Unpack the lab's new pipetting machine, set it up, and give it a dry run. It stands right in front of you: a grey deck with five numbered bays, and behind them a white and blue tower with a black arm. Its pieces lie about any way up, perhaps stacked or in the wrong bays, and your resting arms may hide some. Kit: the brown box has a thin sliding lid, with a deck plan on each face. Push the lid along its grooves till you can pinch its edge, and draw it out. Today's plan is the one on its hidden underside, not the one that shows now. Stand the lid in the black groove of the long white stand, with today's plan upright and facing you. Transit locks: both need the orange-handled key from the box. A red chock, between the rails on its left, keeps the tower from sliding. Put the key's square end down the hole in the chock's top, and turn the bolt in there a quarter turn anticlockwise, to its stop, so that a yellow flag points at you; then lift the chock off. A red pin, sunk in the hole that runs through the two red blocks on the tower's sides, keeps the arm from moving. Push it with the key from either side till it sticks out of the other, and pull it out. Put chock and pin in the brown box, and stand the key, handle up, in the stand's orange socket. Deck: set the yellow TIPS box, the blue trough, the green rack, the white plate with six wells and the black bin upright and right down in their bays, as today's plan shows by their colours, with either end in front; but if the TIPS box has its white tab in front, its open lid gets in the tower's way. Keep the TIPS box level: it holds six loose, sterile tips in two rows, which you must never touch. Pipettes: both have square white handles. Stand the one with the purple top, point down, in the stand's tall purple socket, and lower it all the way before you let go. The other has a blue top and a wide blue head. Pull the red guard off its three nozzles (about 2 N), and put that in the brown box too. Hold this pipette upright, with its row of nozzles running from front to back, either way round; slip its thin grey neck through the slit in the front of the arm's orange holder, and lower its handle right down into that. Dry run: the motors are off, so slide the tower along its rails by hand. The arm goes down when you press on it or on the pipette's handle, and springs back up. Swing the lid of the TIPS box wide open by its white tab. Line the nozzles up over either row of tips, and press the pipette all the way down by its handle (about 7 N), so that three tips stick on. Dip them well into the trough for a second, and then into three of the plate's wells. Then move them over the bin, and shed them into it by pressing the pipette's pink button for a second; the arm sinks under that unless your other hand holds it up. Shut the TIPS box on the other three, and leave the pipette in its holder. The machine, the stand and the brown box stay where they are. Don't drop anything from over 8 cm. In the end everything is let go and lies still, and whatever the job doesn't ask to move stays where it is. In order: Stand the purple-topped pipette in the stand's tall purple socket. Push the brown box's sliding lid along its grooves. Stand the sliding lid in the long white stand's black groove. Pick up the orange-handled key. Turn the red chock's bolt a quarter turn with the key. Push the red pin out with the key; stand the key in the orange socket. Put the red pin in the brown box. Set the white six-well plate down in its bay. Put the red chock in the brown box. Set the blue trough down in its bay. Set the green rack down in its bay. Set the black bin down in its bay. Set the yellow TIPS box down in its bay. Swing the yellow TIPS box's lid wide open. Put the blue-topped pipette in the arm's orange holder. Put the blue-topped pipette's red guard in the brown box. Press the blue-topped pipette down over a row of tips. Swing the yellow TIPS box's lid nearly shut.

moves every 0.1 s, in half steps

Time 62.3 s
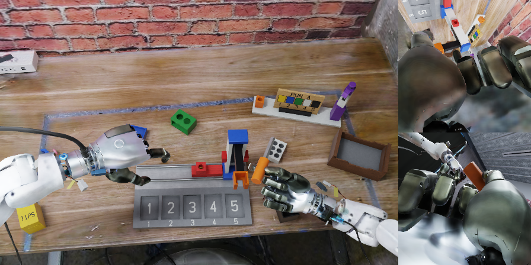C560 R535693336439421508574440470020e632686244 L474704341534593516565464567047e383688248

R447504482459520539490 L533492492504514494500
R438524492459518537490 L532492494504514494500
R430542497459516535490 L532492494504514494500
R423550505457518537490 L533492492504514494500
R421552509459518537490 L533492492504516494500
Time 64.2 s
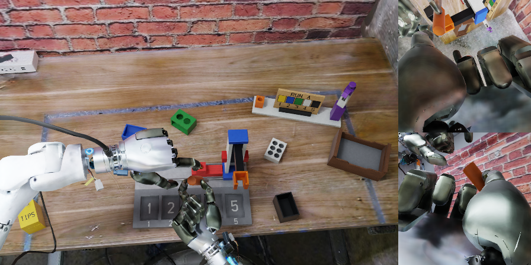C560 R499718340506437578593475473020e588726219 L491701337547588513577453544047e390696263

L516538503
L522544500500498498500
L522542500
L522540500
L520536501
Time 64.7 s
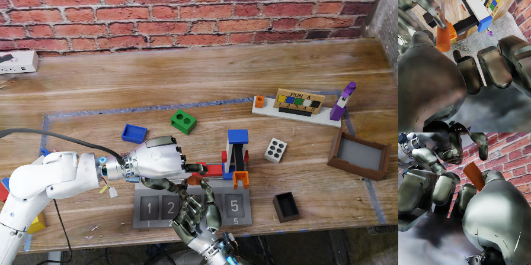C560 R499718340506437578593475473020e588726219 L495710338546587515576452544047e393701262

L512520499
L506508498
hold
hold
hold
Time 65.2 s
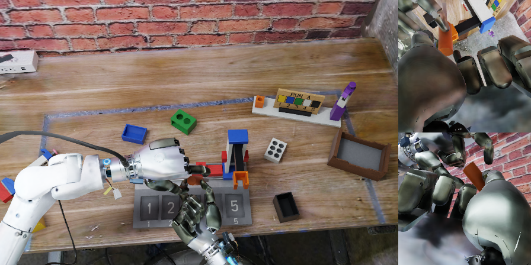C560 R499718340506437578593475473020e588726219 L497713338547587514576452544047e395703262

L500500500500498500460
L500500500500498500460
L500500500500500500486
L498500500500500500492
L498498500500500500492
L500498500500500500492
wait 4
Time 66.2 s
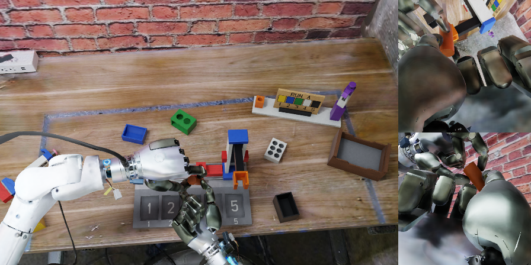C560 R499718340506437578593476473020e588726219 L497713338547587514576452545020e395703262

R500500500498500500533
R500500500498500500533
R502500500500500500522
R504502502
R504502502
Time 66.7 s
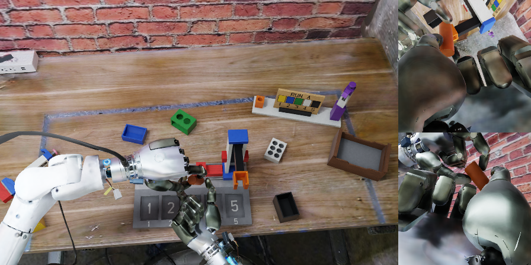C560 R498718340506438578593475474048e588726219 L497713338547587514575452545020e395703262

R504500502
R504500500
R504500500
R504500502
R504500502
R504500502
R501518480
R501534458
R496552444
R494554443
R496536464
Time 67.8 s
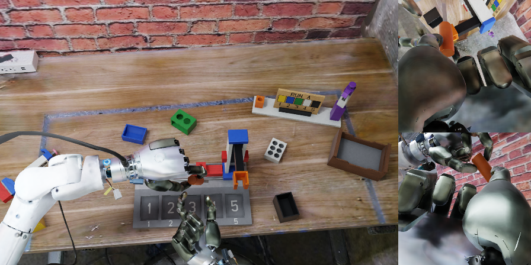C560 R498725330506437578593475473048e589724215 L497713338547587514576452545020e395703262

R499516486
hold
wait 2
R513478489519504487500 L500506506498498502490
R523456480540508475500 L501510512496498504490
R534452478546508469500 L503514516494498504490
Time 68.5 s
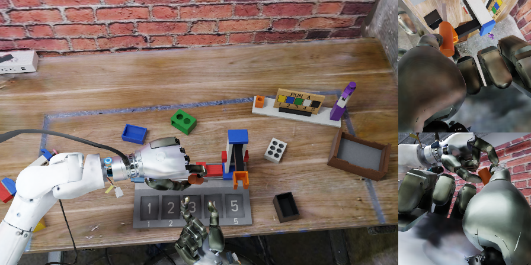C560 R500720326500424565589470466048e592723215 L497714339545588513576454546020e395703263

R533454480546508467500 L503514518494496504490
R533452480546508467500 L503514518494496504490
R533450480546508469500 L503512518494498504490
R533452482548508469500 L503512518494496504490
R533456482548508467500 L505512520494496504490
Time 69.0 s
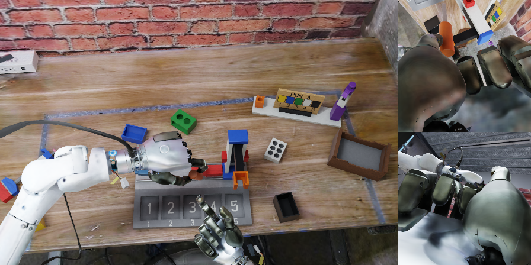C560 R507708320478407529577465446048e601720219 L498717343542590510576459551020e396703266

R531460486546506467500 L505514516494498504490
R531462486546506467500 L503514518494498504490
R531468488549506465500 L503512518494496504490
R531470492549506465500 L505514518494496504490
R528476496547504465500 L505514516494498504490
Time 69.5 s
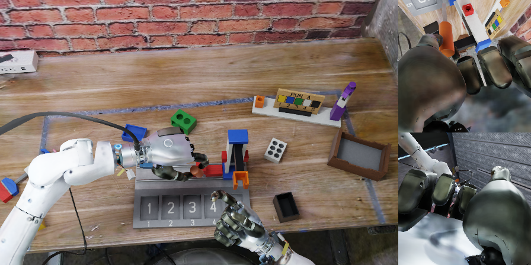C560 R514700315451413492564470429048e611714225 L498720347538592506576465554020e398703270

R528478496547504465500 L503514518494498504490
R528482498547504463500 L503512518494496504490
R530484500547504463500 L505512518494496504490
R530488504547504461500 L505512516494496504490
R530494506545504461500 L505514518494496504490
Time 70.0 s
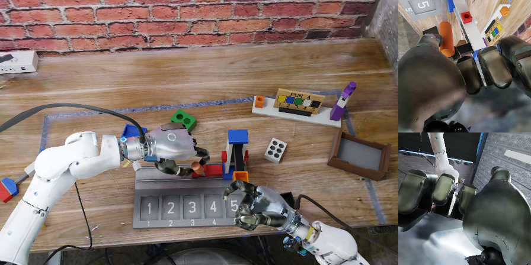C560 R520697314426443464554482418048e621705232 L499723351535594503576470558020e400703274

R533498510543502461500 L503514518494498504490
R533500512543502459500 L503514518494498504490
R533500514543504459500 L505512518494498504490
R533500516543504459500 L505512516494496504490
R535504516543504459500 L505514518494496504490
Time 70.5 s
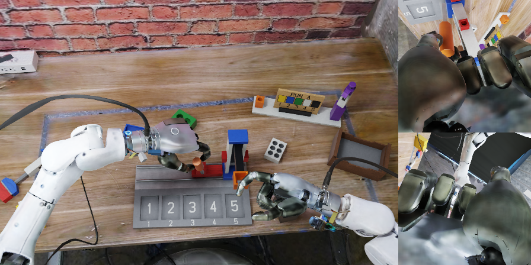C560 R527698317413489452549496413048e629694237 L499726356532595499575476561020e402702278

R535502518543504459500 L505514516494498504490
R537504523541504459500 L505514516494498504490
R538502525541504459500 L503512518494496504490
R542504529539504459500 L503514518494496504490
R544506531537506456500 L505514518494498504490
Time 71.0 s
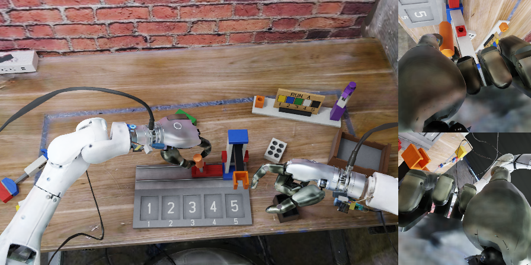C560 R536701323417539459547509412048e632685238 L500729360528596495574481564020e405702282

R545508539537506456500 L505514516494498504490
R547508543537506456500 L505512516494496504490
R551512550535508454500 L505514516494496504490
R553510552533510454500 L505514516494498504490
R554510556533510454500 L503514518494498504490
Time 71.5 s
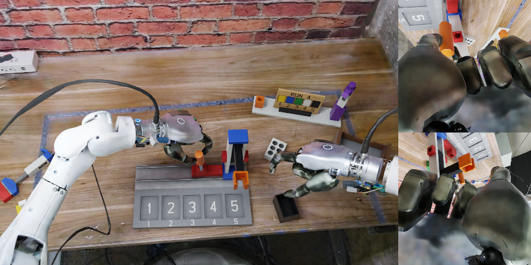C560 R550707335440578483546516413048e634682238 L501732364525596491573487567020e408701286

R556510558531512454500 L503514518494496504490
R560510562531512454500 L505514518494496504490
R560510564529512454500 L505514516494498506490
R561512568529514454500 L503514516494498506490
R559512568529514454500 L505514518494496504490
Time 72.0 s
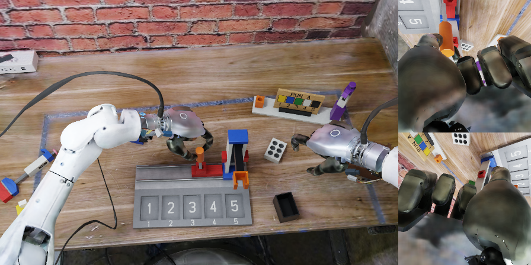C560 R565711350475596509543519412048e635679239 L501735367522597487572493569020e411700289

R558514566527514456500 L505514518494496504490
R556516564527512456500e501500518 L503516516494498504490
R556522562525512454500e498502522 L503514516494498504490
R554522564525514456500 L503514516494496506490
R526514536514508475500 L503510510
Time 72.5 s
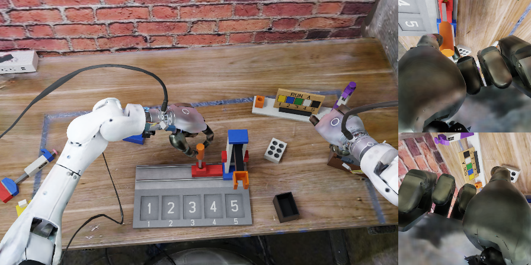C560 R584715369521591535540525412049e635678244 L502738372519596482570499572020e415699293

R496512504 L504504504
R494504498
hold
L500504500
L500504500
hold
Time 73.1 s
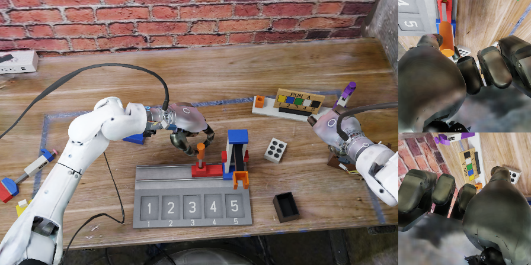C560 R583716369523591535540524412049e635677245 L502738372519596482570500572020e415699294

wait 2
L500502500502498498490
L500504498504496496490
L500504496504496496490
L498504496504496496490
L498506498
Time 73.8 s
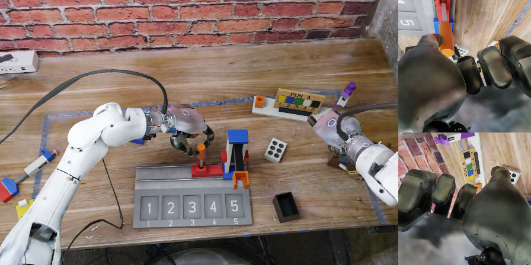C560 R583716369523591535540524412049e635677245 L502739372521597485568496573020e414701291

L498512498
L498510500
L498512500
L500514498
L502512496
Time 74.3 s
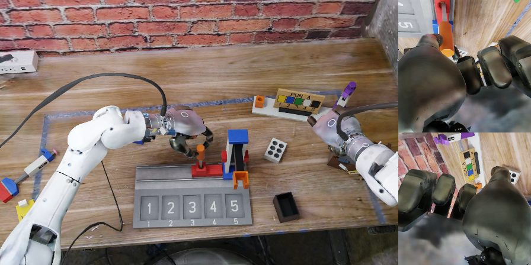C560 R583716369522591535540524412049e635677245 L502742373522597486567495574020e414702290

L500514496
L502516496
L500514496
L502514496
L502514498
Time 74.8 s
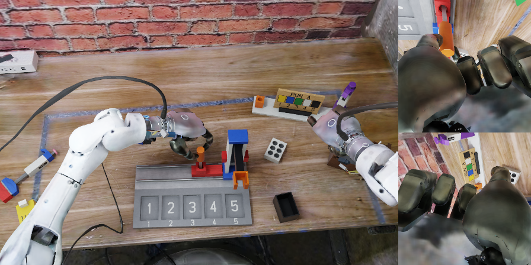C560 R583716369522591535540524412049e635677245 L502745373522597486567495574020e414703290

L502514496
L500514496
L500516496
L500514496
L500516496
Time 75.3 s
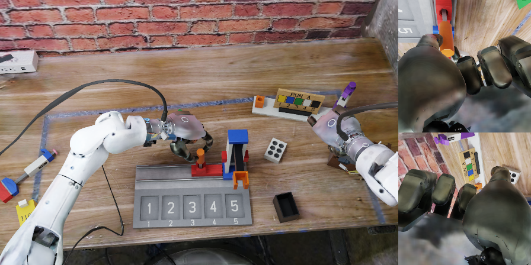C560 R583716369522591535540524412049e635677245 L502747372522597486567495574020e415703290

L502516498
L502512496
L502506496
L500502496
L500502498
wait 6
L502500498498490500490
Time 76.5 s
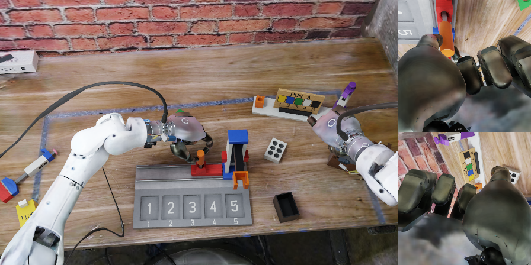C560 R583716369522591535540524412049e635677245 L502749372522597486567495574020e415703290

L502498498498480500490
L500498496500476500490
L500498494500476500490
L500498494500474500490
L500498494500474500490
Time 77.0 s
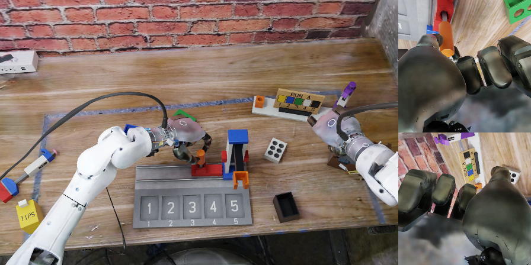C560 R583716369522591535540524412049e635677245 L502749373524597490551496586020e413710281

L500498494500474498490
L500498494500474498490
L500498496500474500490
L502498496500472500490
L502498496500472498490
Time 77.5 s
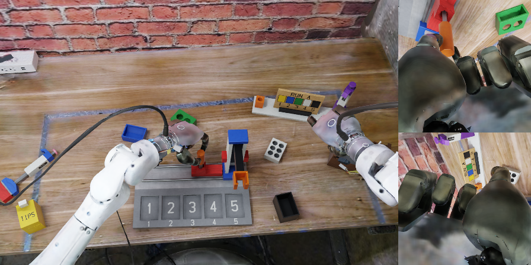C560 R583716369522591535540524412049e635677245 L502749373526597497527496596020e415717272

L500498496500472498490
L500498496500472500490
L502498496500470500490
L504498496500470498490
L504498494500470498490
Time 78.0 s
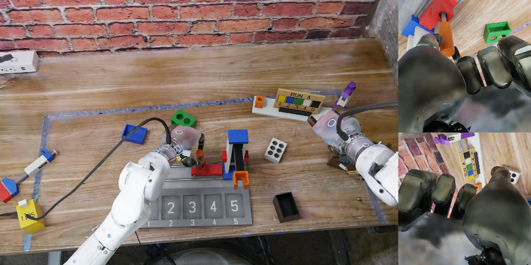C560 R583716369522591535540524412049e635677245 L502749373525597504500496600020e422723266

L504500494500470498490
L506500496498468498490
L506500496498470498490
L508500497500470498490
L506500496500472498490
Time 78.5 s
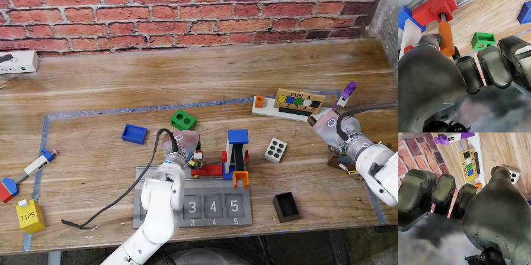C560 R583716369522591535540524412049e635677245 L501749372524597511475495597020e432727265

L508500497498472498490e547506509
L506500498498472498490
L508500499500472498490
L508500501500474498490
L508500501498474500490
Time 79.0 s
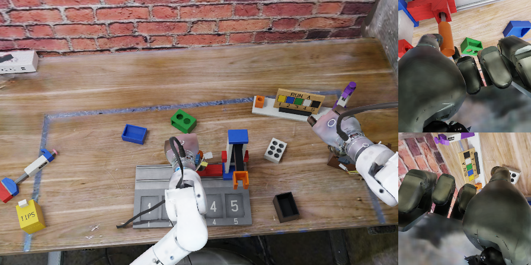C560 R583716369522591535540524412049e635677245 L501749372520597517450496586020e445729266

L506500500498486500490e551504491
L506500500e525504488
hold
hold
hold
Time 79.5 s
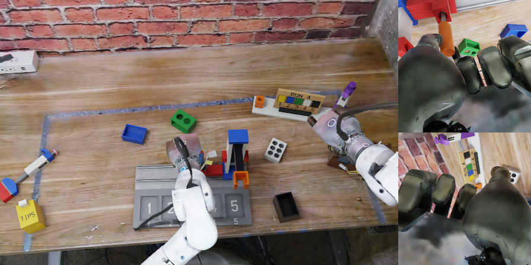C560 R583716369522591535540524412049e635677245 L502749372519597517446496584020e451729265

L502500498500498498533
L502500500500498498533
L500500500500500500522
hold
hold
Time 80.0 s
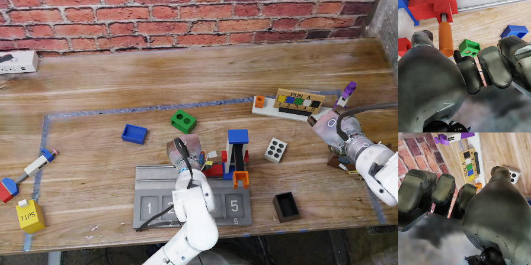C560 R583716369522591535540524412049e635677245 L502749372520597517446497584048e451729265

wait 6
L500476500
L500454500
L502438504e530498500
L502438506e541500493
L502468500
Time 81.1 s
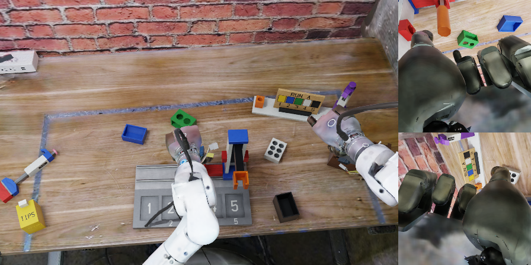C560 R583716369522591535540524412049e635676245 L502738372519597517447495584048e455729266

L500492498
hold
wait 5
R456486501498498500500 L462490493501508508500
R414470502496498500500 L425480487503518516500
R383464504496494496500 L397474487507520521500e406508471
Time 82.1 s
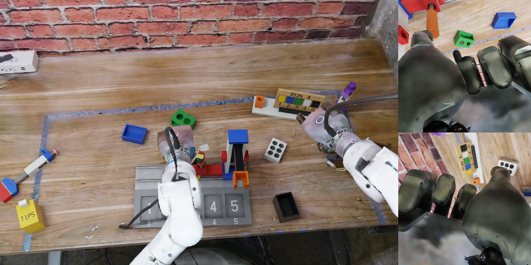C560 R573713369521592532539522411049e635672252 L494735370515598516454492589048e446729264

R381470504494494494500e490434614 L395472485506520522500e408504464
R383480504492492493500e477532633 L397476481505520520500
R371476509492494497500e449612657 L395476483504520522500
R335462515492492499500e417636693 L393472487506520522500
R287456513490486501500e384630727 L393472485506520522500
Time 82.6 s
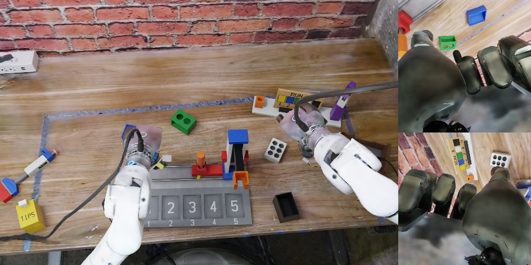C560 R562715369525593525537515408049e631674269 L472730365502598518476483596048e421725256

R247448511490480499500e356592751 L391470484506520524500
R225440507490476497500e353504765 L391472484504520524500
R221442503490474495500e348432756 L391472486504518524500
R237450500493476489500e345386738 L389472484506518524500
R272492496493478485500e350398694 L391474482506518522500
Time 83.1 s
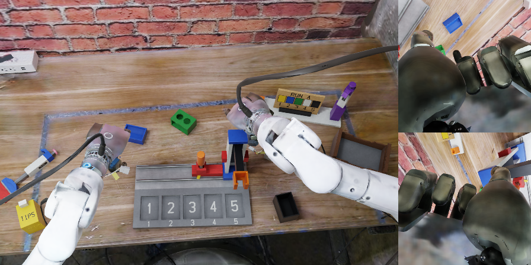C560 R527712372518597518542509410049e614681299 L449723361488597523499476597048e397711244

R308532497495482484500e357422651 L389476482504518524500
R364578495497488486500e391462593 L387480482502518524500e450430434
R420606494499492490500 L387478482502518522500
R460618495496496494500 L387480482502518522500
R470622494 L391480482502518522500
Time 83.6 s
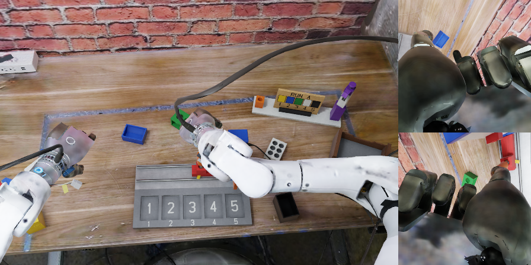C560 R503731372524595518548505412049e595678316 L425717357475592530523475594048e387697230

R481580491e482522501 L428488491501508514500
R493536489e494502502 L468494498
hold
R498496504
hold
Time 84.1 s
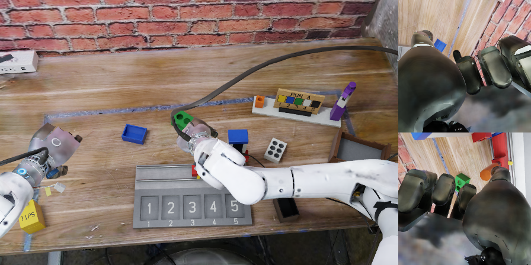C560 R502739371524596516548503413049e593681316 L418716356472591531526476594048e386695228

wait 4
R500512502
R502524502
R506540500
R508548499
R510550499e506504496
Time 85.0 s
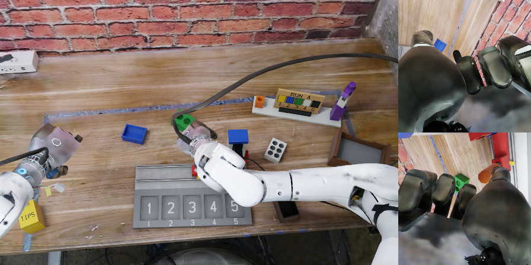C560 R501745372523596517549504413049e593683315 L419716356472591531526476594048e386695228

R510548499e504500496
R510528501
R508512501
R504504498
R504504498
R504504498
R502504498
R502504498
R502504498
R502502496
R502502496
R502502498
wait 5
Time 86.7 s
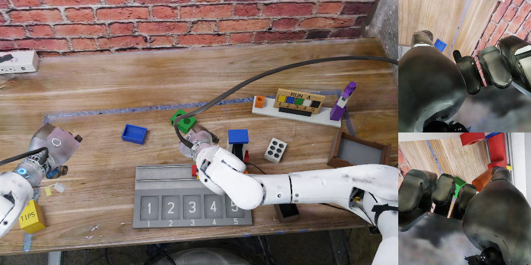C560 R503749372524596517548503413049e593683315 L418716356472591531526476594048e386695228

R502502498500500500460
R500502498500500500460
R500500498500500500485
R500500500500500502492
R500500500500500502492
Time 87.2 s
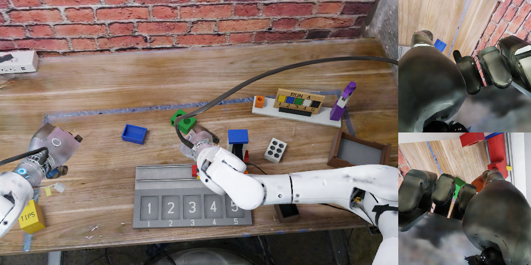C560 R503749372524596517548503413020e594683315 L418716356472591531526476594048e386695228

R500500500500500500492
hold
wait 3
R500498504496492502490
R501498508490484501490
R505496508494478502490
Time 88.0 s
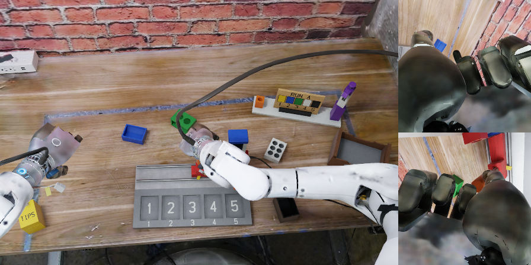C560 R503749373522596515555500417020e596681314 L418716356472591531526476594048e386695228

R506496506500474500490
R504498504500474500490
R504498504500476500490
R504496504500478500490
R504498504500478500490
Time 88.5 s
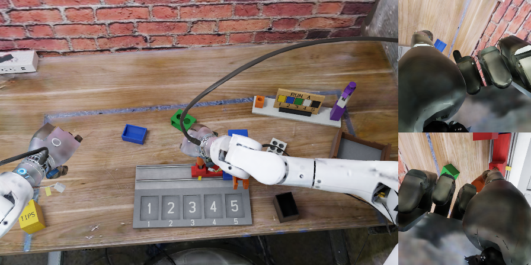C560 R502749373518597518572500431020e603676312 L418716356472591531526476594048e386695228

R504498504502478500490
R504498504502478500490
R504498504500478500490
R504496506500478500490
R504496506500478500490
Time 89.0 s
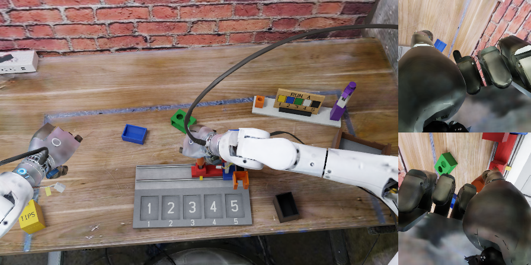C560 R502749373514597522585500448020e606672311 L418716356472591531526476594048e386695228

R504498506500478502490
R500500500500500500490
R500500500500500500490
R496500496
hold
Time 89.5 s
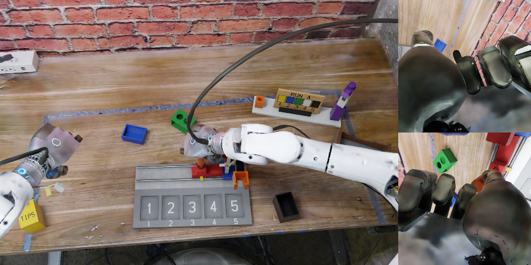C560 R503749373513597522588500452020e606671311 L418716356472591531526476594048e386695228

hold
hold
R498500498500506500490
R498500498500512500490
R498498498500516500490
R498498498500516502490
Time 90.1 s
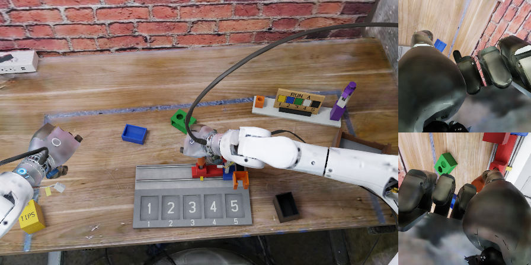C560 R503749373514597521584500445020e606672311 L418716356472591531526476594048e386695228

R496476498500510502490
R496454498
R496436500
R498430502
R502454506
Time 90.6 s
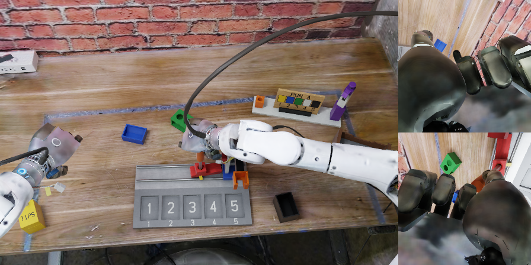C560 R502739372514597520582500443020e606668312 L418716356472591531526476594048e386695228

R501480508
R498462530504498494490
R492430556509496491490
R485400579515496491490
R484396581517494493490
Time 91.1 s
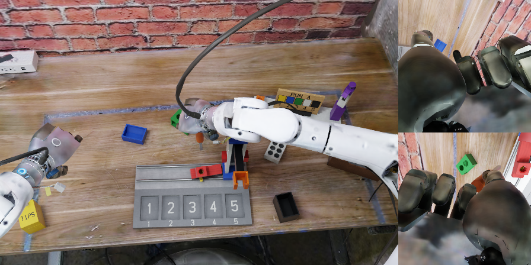C560 R501726382519595526584498446020e602662316 L418716356472591531526476594048e386695228

R487398579515494493490
R489400577513494493490
R511420573501504508490e485476509
R535442569490514523490e512496495
R563486552480524533490
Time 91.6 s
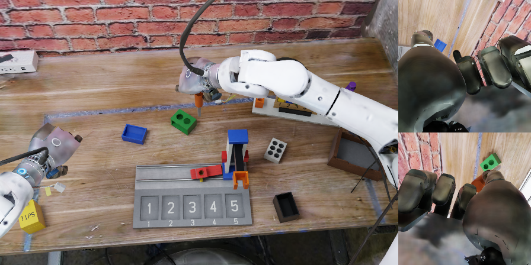C560 R502709397515595528584502446020e598654319 L418716356472591531526476594048e386695228

R574516533475526538490
R579536517473526540490
R583542514471526538490
R586544508469526538490
R588542506471526538490
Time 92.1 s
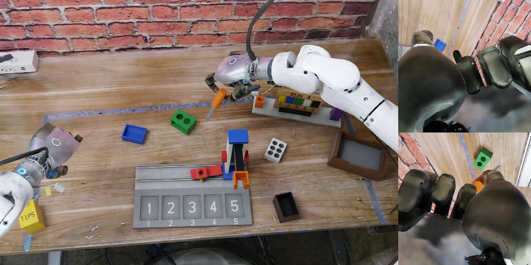C560 R517714401483598504568514428020e610661310 L418716356472591531526476594048e386695228

R596544501471526538490
R603548495471526538490
R611550490469526538490
R615552484469526538490
R618552482471526536490
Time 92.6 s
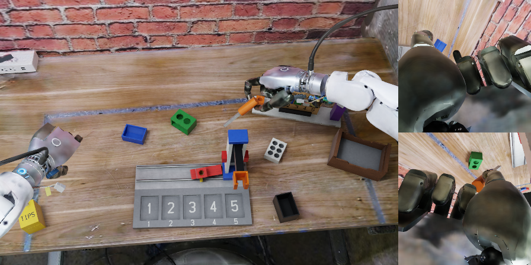C560 R541722398444582486544515411020e620669299 L418716356472591531526476594048e386695228

R618556478469526536490
R614558476469526536490
R612562474469524536490
R591570460467524536490
R570578451466524534490
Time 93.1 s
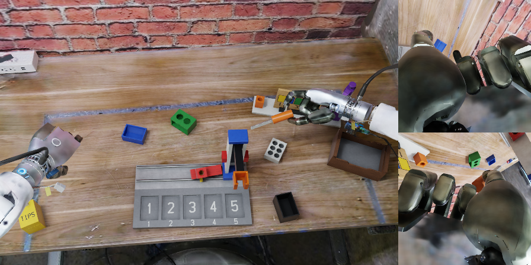C560 R565732392416552484520502402020e622679291 L418716356472591531526476594048e386695228

R535588428464522534490
R518594419464522534490e519544435
R498596406462520533490e519540431
R491596401462520533490
R493566431477512518490
